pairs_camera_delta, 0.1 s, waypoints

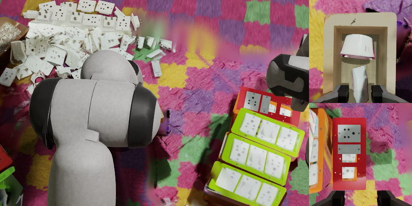R 405 -48 1289, 0 42 91, 26 -88 40, 39. L -74 36 1386, 0 42 91, 35 85 -39, 28. Camera 1318, 0 -42 -91

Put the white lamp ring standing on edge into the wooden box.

R: position x=-1 y=+0 z=-1 rotation rx=+0.1 ry=+0.1 rz=+0.4 grip=+2 | L: position x=+0 y=-17 z=-36 rotation rx=+0.0 ry=+0.0 rz=+0.0 grip=+1
